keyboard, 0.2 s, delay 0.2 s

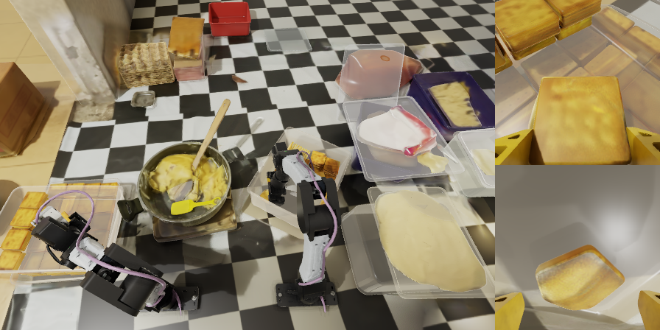R 109 925 474, -20 98 -4, 2 -3 -100, 79. L -590 826 297, -67 55 50, 59 -1 81, 58. Camera 967, 1 83 55, 100 -1 0

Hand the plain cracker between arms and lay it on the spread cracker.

L> x3
